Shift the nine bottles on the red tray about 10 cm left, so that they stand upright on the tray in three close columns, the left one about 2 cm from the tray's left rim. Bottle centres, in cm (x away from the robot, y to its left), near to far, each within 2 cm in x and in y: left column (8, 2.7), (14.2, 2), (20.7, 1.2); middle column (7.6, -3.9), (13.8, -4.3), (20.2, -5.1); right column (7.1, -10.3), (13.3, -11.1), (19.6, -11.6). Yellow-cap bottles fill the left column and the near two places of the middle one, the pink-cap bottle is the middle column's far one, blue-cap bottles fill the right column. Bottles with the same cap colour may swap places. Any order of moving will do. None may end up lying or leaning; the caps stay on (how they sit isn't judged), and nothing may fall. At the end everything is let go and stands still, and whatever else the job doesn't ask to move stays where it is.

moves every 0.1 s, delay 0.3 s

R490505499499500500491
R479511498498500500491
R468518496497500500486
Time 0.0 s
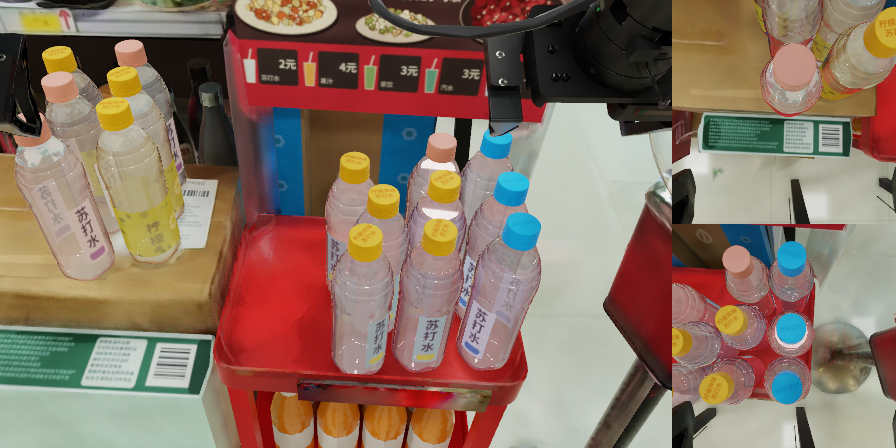C544 R540564334500588547600498504098 L428570337500586550600499502098

R464522496497501500490
R471520498498503499494
R471518500499504499490
R470518500499505499491
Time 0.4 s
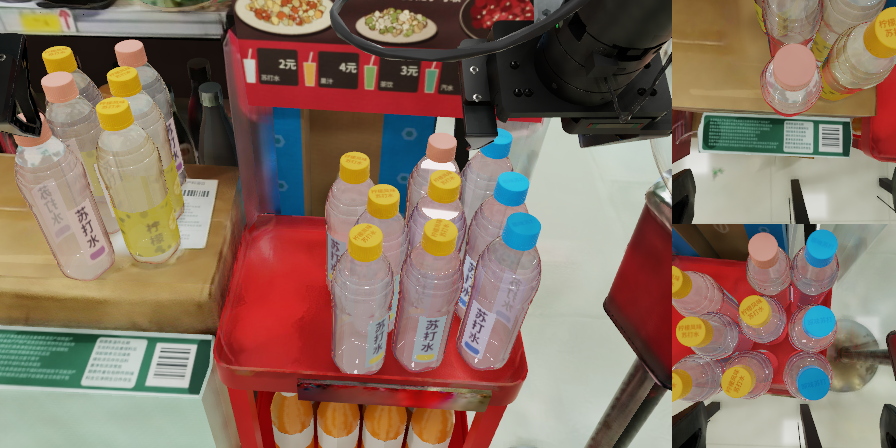C544 R530568332497589545600499509081 L428570337500586550600499502098

R472517500499505499495
R472519499499505499490
R475517500499505499490
R476516499499504499495
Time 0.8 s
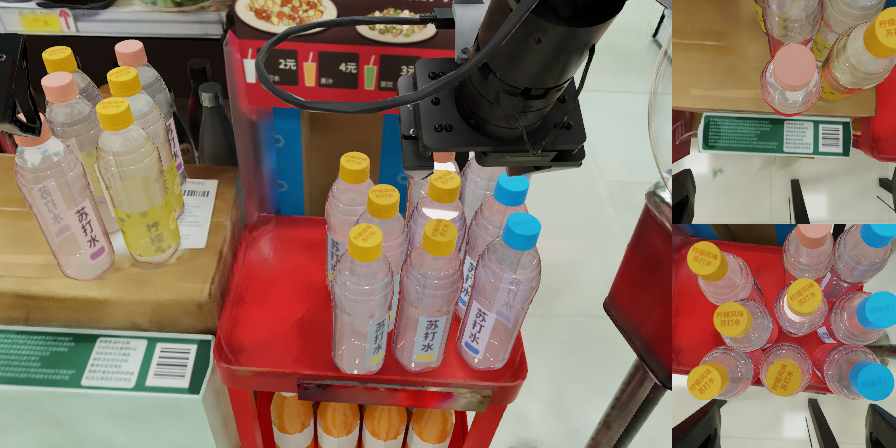C544 R519573331497591542600499510072 L428570337500586550600499502098

R481513500499504499500
R486511500500504499491
R489509500500503498491
R491509500500502498494
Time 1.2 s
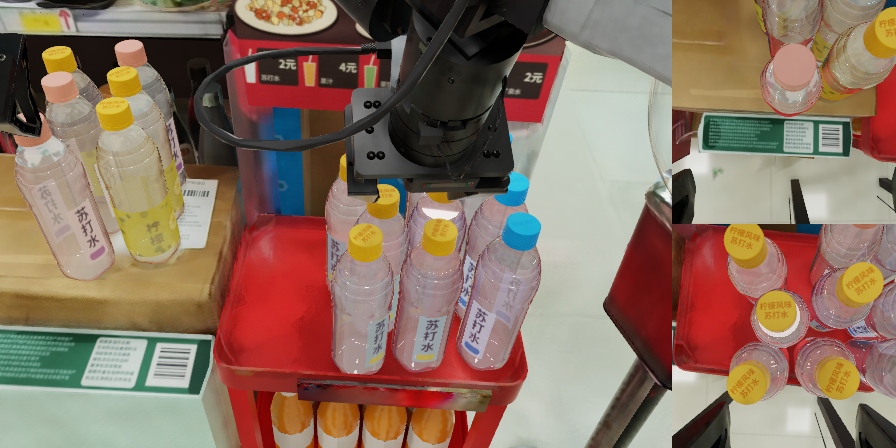C544 R510578330497591540600500508062 L428570337500586550600499502098

R493509500499502498500
R494507500
R494507499500502498500
R494507499
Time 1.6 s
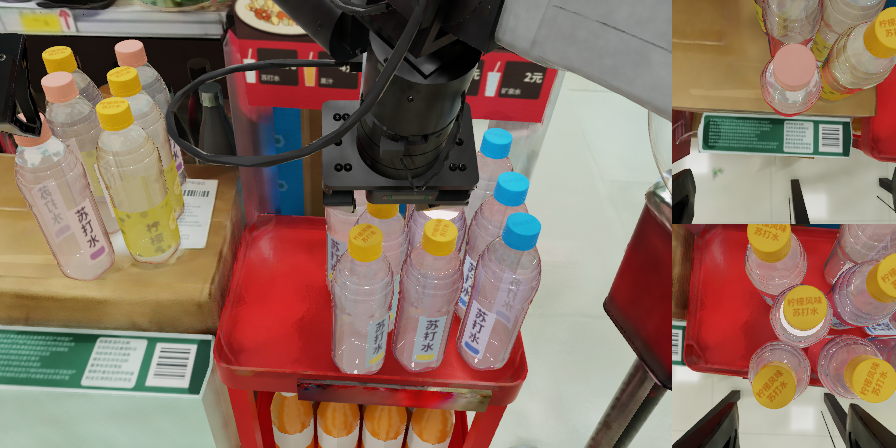C544 R507580330497592540600500507053 L428570337500586550600499502098

R494507499
R498506500499501497500
R500505500499501497500
R502504500499501497500
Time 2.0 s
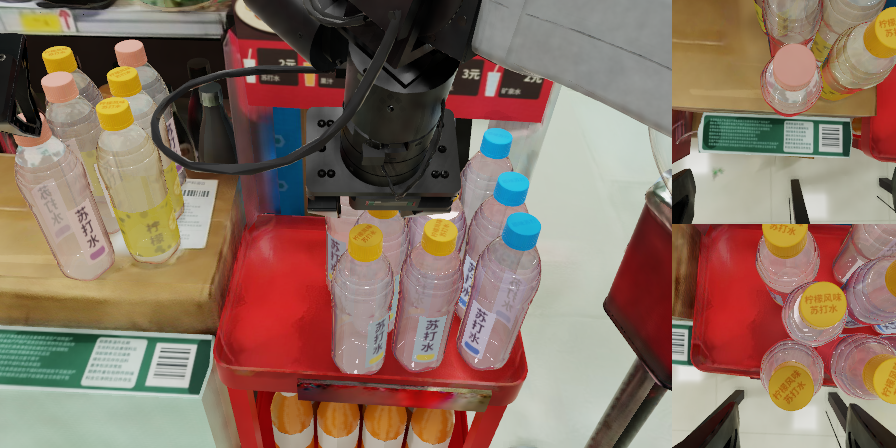C544 R504581330496592540600501507053 L428570337500586550600499502098

R503502500500501497500
R503502499500501497500
R503502499500501497500
R502502499
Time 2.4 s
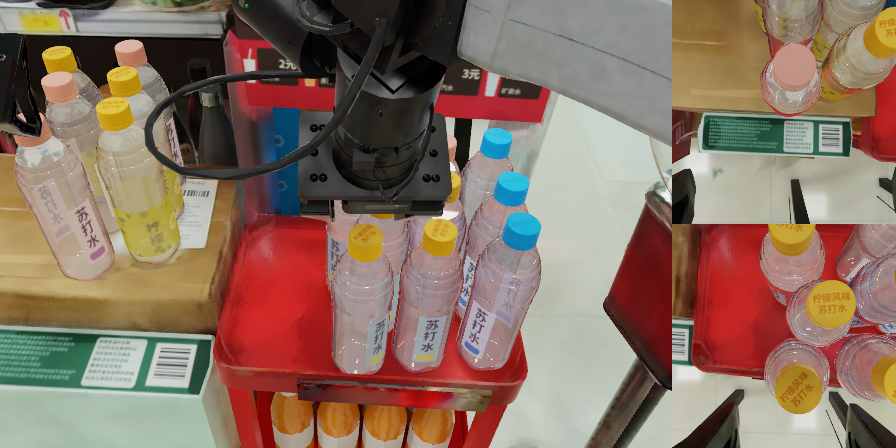C544 R503582330497592539600501507053 L428570337500586550600499502098

R502502499
R502501499
R502500499
hold
hold
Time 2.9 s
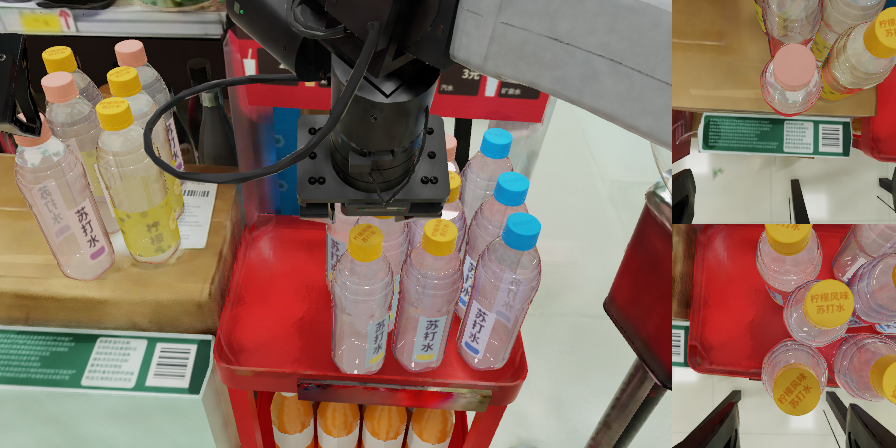C544 R503583330499592539600499506053 L428570337500586550600499502098

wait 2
R500508502
R500515503
R500520504
R500517505
R498511507502500503500
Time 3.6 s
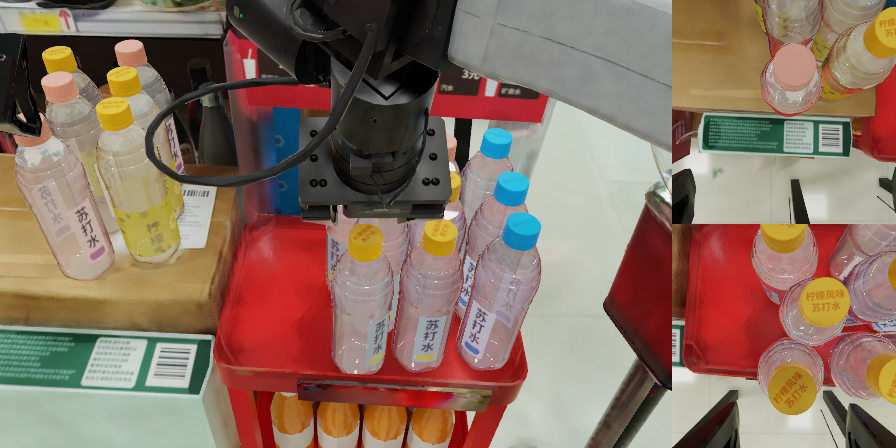C544 R504585330501592539600497506053 L428570337500586550600499502098

R498506506503500503500
R498505506503500503500
R500505505502500503500
R500505505502500503500
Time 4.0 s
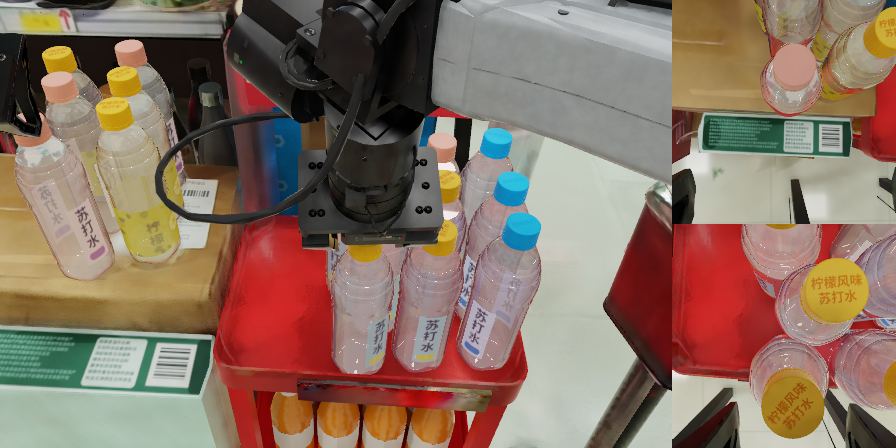C544 R503591330502593538600496506053 L428570337500586550600499502098

R501505505502500503500
R501503504502500503500
R502500504502500503500
R501497503502499503500
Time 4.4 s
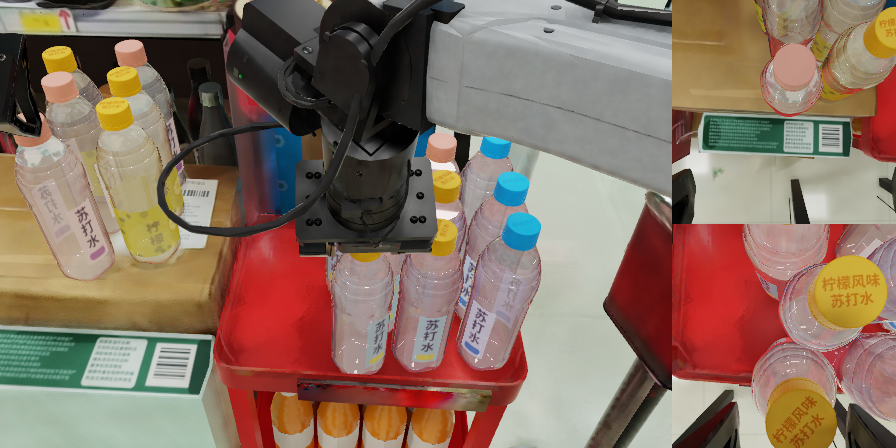C544 R503593331501593538600496506053 L428570337500586550600499502098

R502496503502499503500
R502496502
R503496502
R502497501
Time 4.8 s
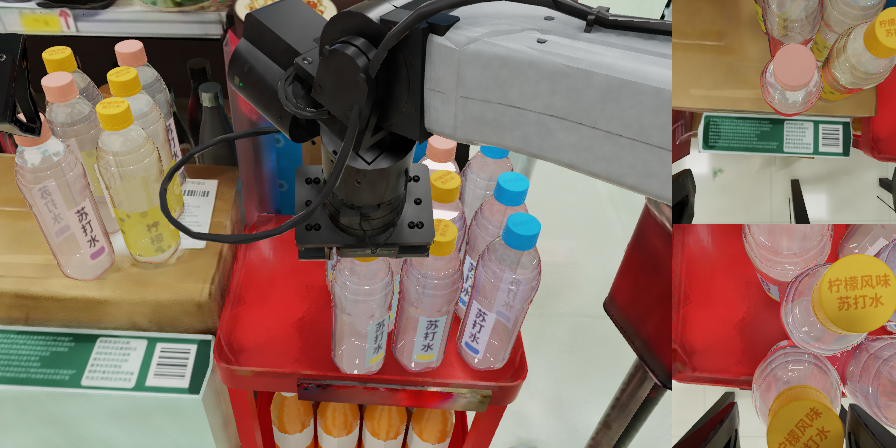C544 R503595331501592538600497506053 L428570337500586550600499502098

hold
hold
R498501500
hold
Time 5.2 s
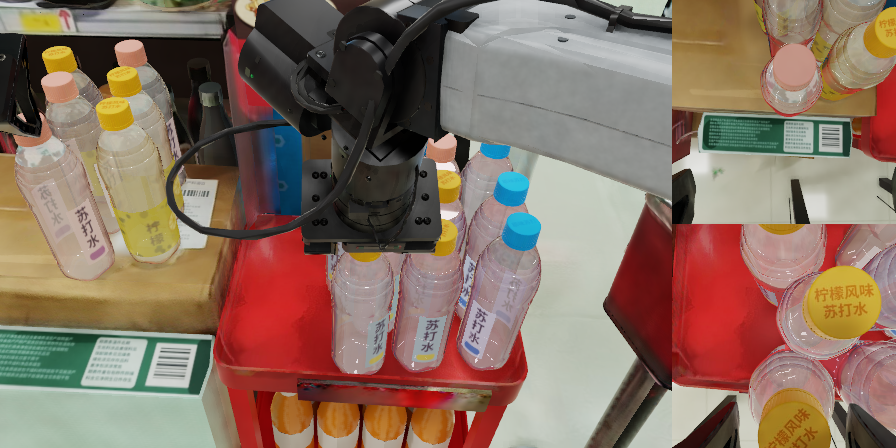C544 R504593332499592540600498506053 L428570337500586550600499502098

hold
hold
hold
R500500500500501499464
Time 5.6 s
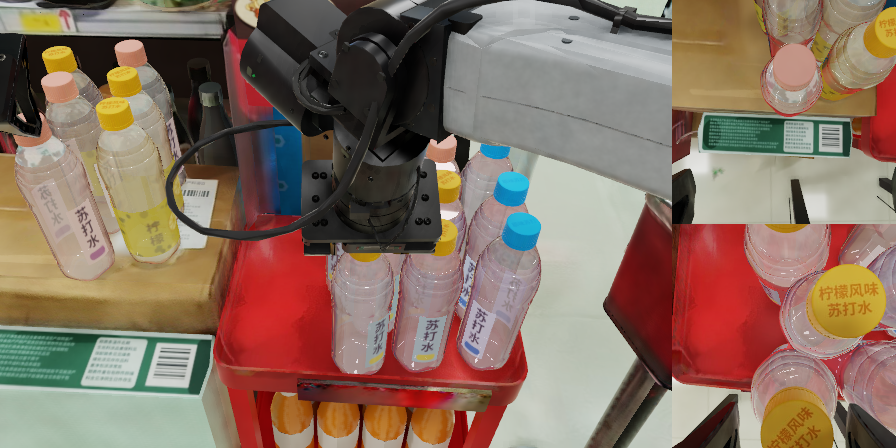C544 R503594331498592540600499507053 L428570337500586550600499502098

R500500500500501499464
R500500500500501499481
R500500500500500499489
R500500500500500499489
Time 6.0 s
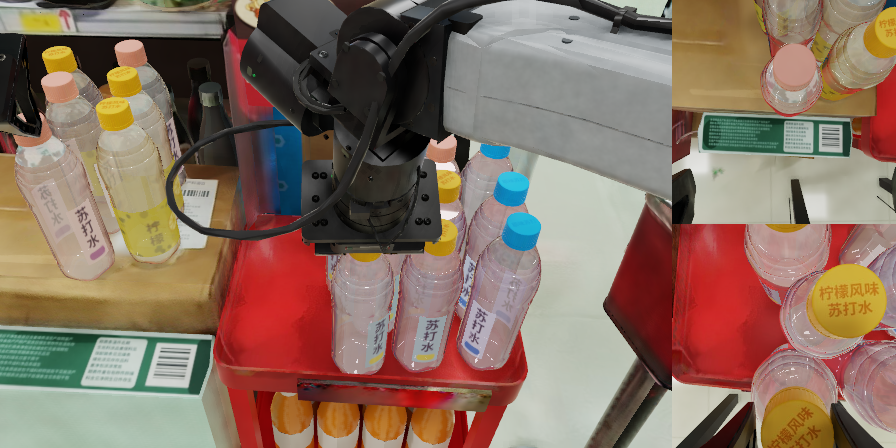C544 R503594331498592540600499507033 L428570337500586550600499502098

R500500500500500500489
R498490504503501501490
R497480508506501503490
R490474510507501503490
R484469511508501504490
R470472514508501504490
R459479513507501503490
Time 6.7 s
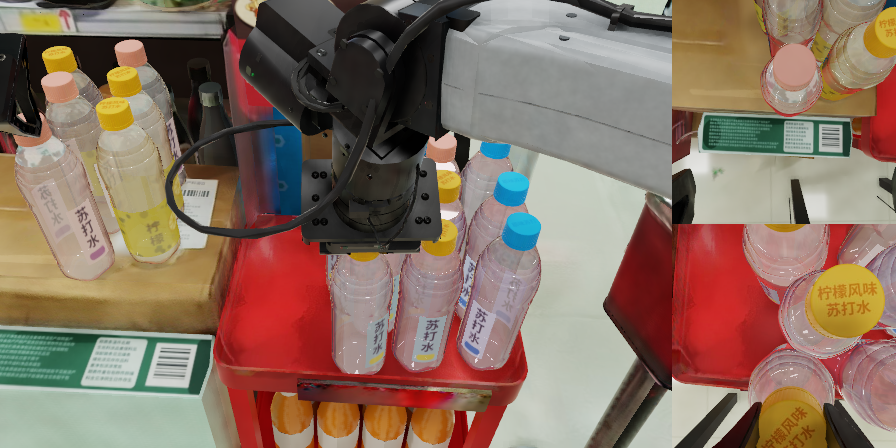C544 R504593331499592539600498506030 L428570337500586550600499502098

R467485511506502503490
R467487510505502503490
R467485510506503503490
R464482512507503503490
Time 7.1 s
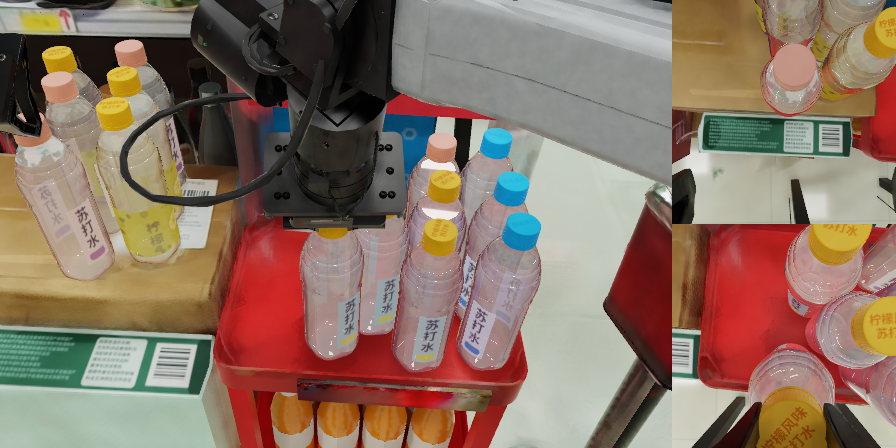C544 R493589334497591540600499508030 L428570337500586550600499502098

R461485511507502504490
R468488509506503503490
R480488508506503502490
R490494507506503502490
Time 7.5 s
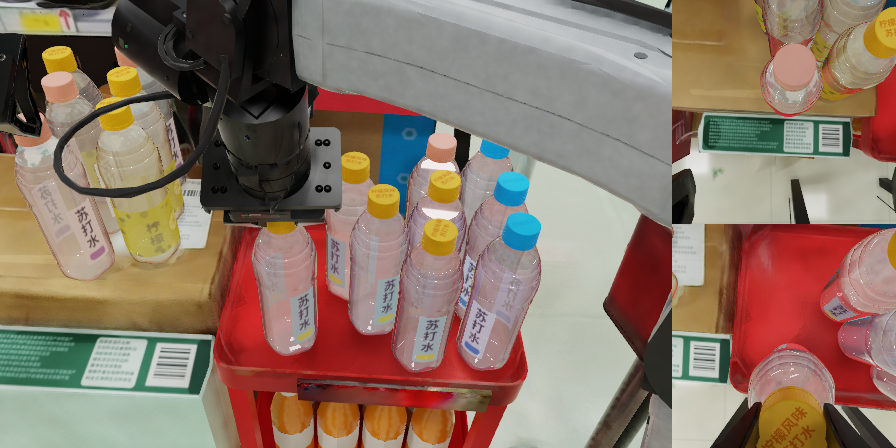C544 R483589335497592540600500507030 L428570337500586550600499502098

R497497506506502502490
R499500507506502502490
R501501505505501501490
R501497504504501501490
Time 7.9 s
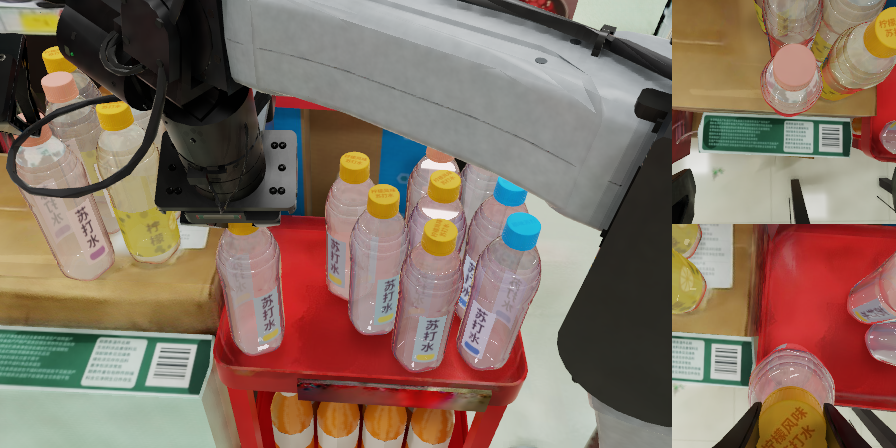C544 R477590336497592540600500506029 L428570337500586550600499502098

R501494503504501502490
R501496502503501501490
R503499501502501500490
R503500499501501500490
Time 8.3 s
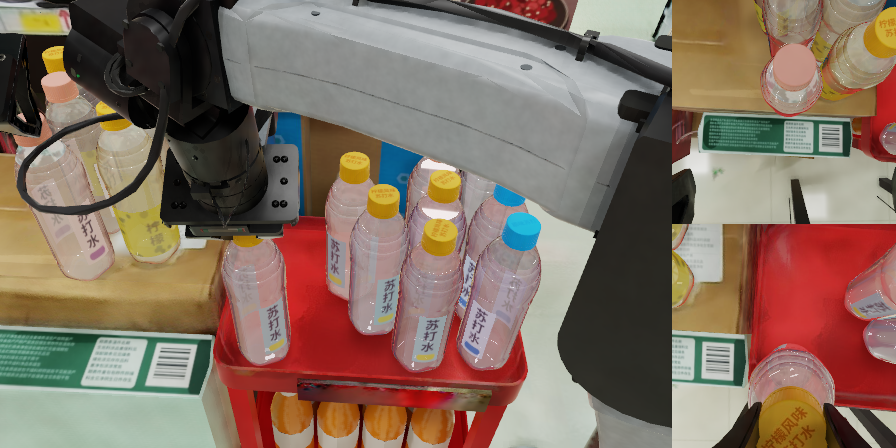C544 R477594336499592539600498506029 L428570337500586550600499502098

R503500500
R503500500
R503500500
R503500499
R503500499
R503500500
R502500500
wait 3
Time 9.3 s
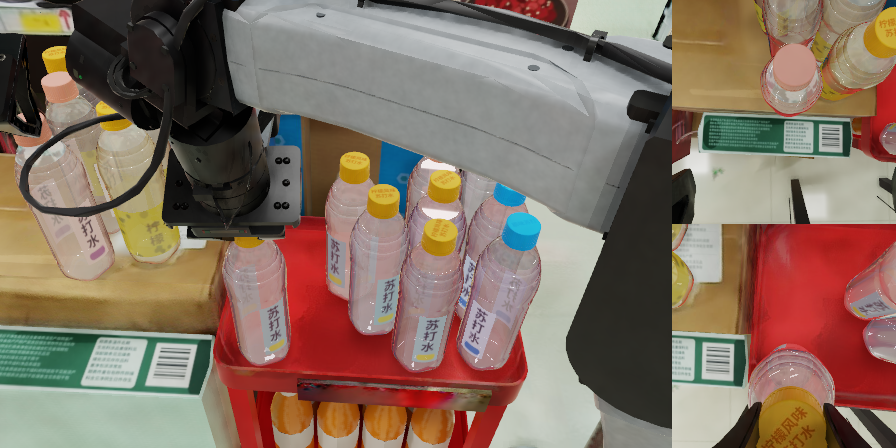C544 R478594335499592539600499506029 L428570337500586550600499502098

R501500500500500499524
R501500500500500499524
R501500500500499499517
hold
hold
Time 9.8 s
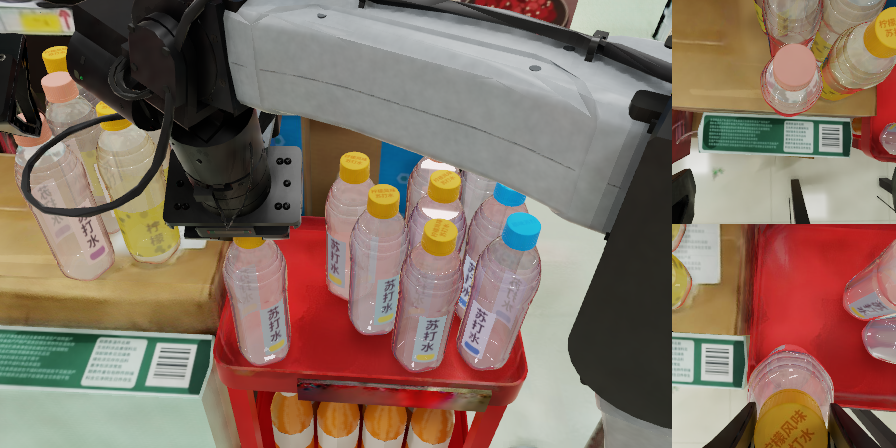C544 R478594336500592540600498505052 L428570337500586550600499502098

hold
R499485498502499500500
R499470497504499500500
R501455500507499501500
R503448503509500501500
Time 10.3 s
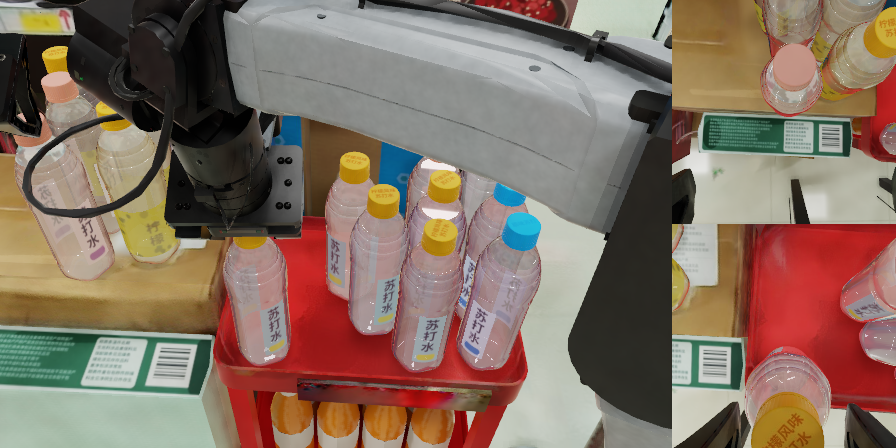C544 R478594336500592540600497505052 L428570337500586550600499502098

R518464512508500499500
R529479520506500498500
R532490524505499497500
R534495530506500499500
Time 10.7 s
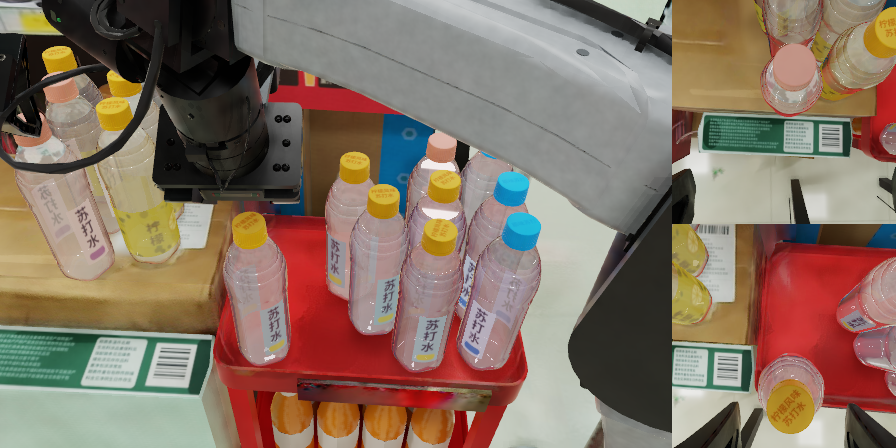C544 R478580336497588547600500505052 L428570337500586550600499502098

R530498533508498501500
R524501530508497502500
R522501533510497503500
R520500535511497504500
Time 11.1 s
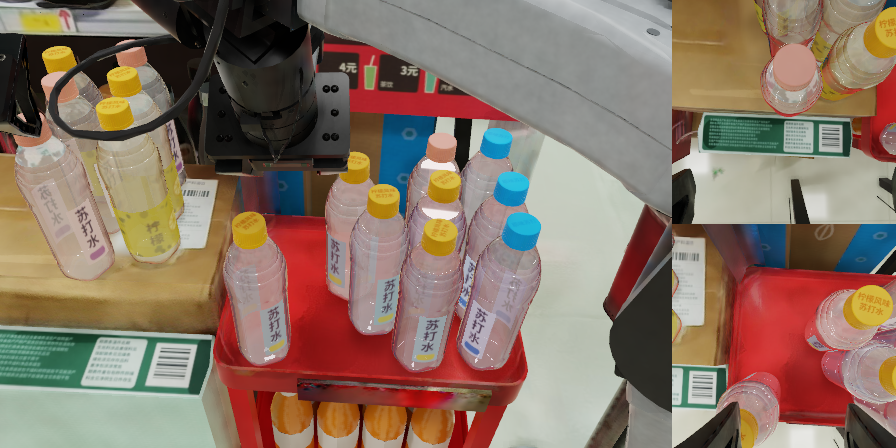C544 R490581343503587549600495504052 L428570337500586550600499502098

R512497528510497504500
R507494525511496505500
R503493522512496505500
R501501518510497504500
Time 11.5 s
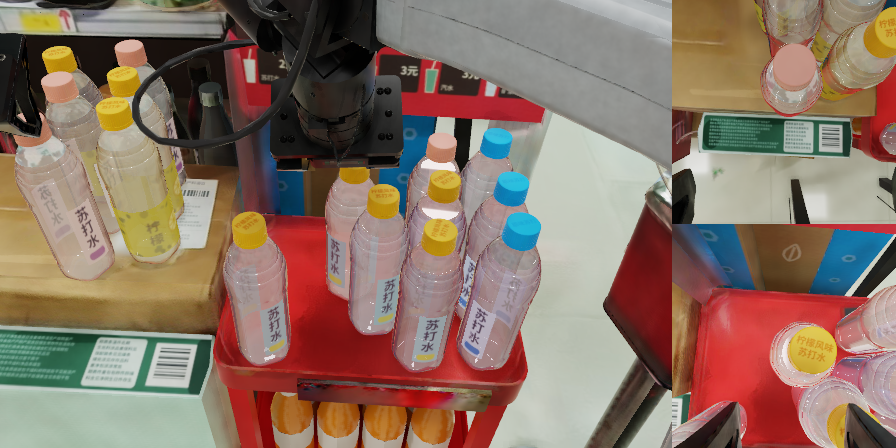C544 R501585351504585553600493502052 L428570337500586550600499502098

R499505517508498504500
R495507515506498504500
R495506513505498504500
R495503512505499504500
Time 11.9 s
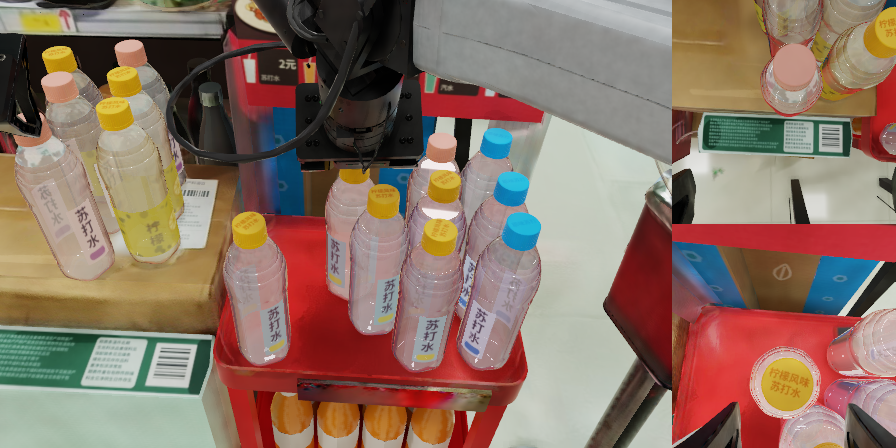C544 R503588354502582558600494505052 L428570337500586550600499502098

R495502511505499504500
R495501510504499504500
R496502510504499504500
R496502510504499504500
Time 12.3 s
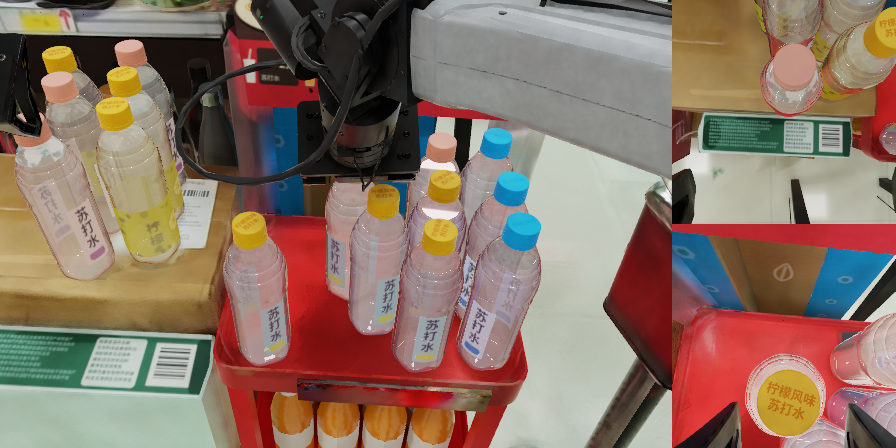C544 R502592356502581559600494505052 L428570337500586550600499502098

R497502509503499504500
R496499508503499504500
R497498506502499503500
R496498504502499503500
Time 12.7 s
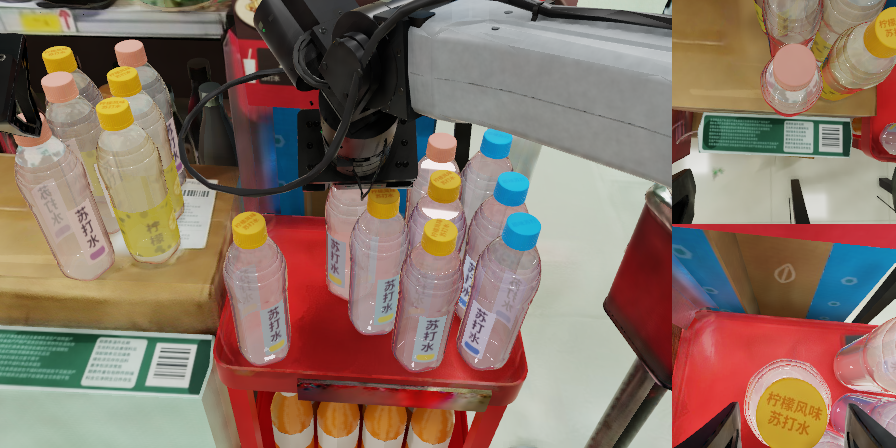C544 R502594357501580560600495505052 L428570337500586550600499502098

R497498504501499503500
R497498504501499503500
R497498504501499503500
R497498503
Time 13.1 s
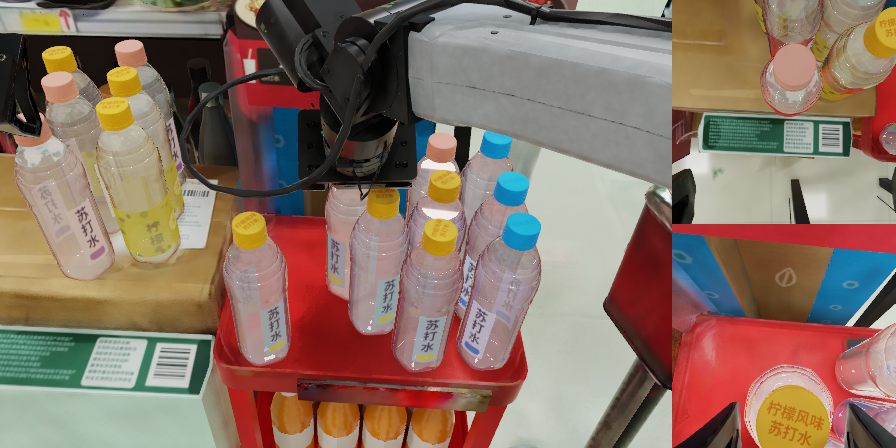C544 R502594357501579561600495505052 L428570337500586550600499502098

R497498503
R498498502
R499498501
R499498500
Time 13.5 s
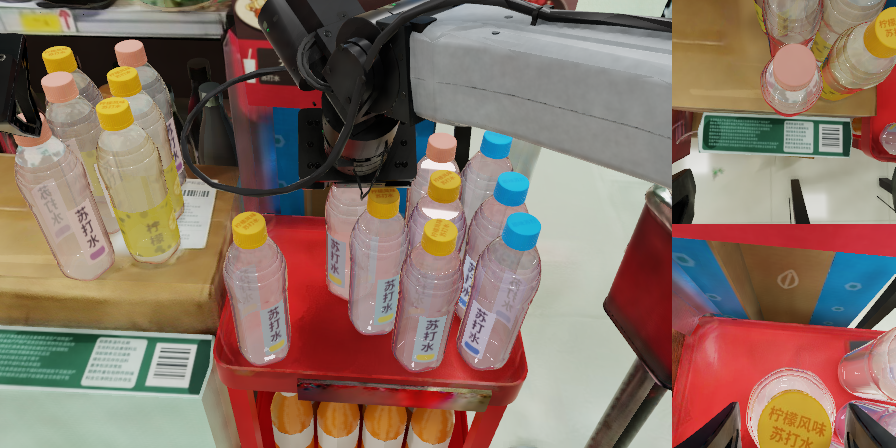C544 R502594358500579561600496506052 L428570337500586550600499502098

hold
hold
R500498500500500500465
R500499500500500500465
